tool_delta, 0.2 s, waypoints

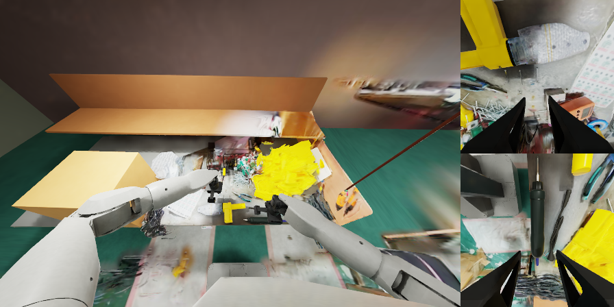R 234 812 229, 0 100 0, 3 0 100, 61. L -100 831 381, 0 100 -1, -100 0 8, 39. Base. Camera 943, 0 75 66, 100 0 0

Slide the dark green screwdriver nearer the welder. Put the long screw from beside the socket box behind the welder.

done
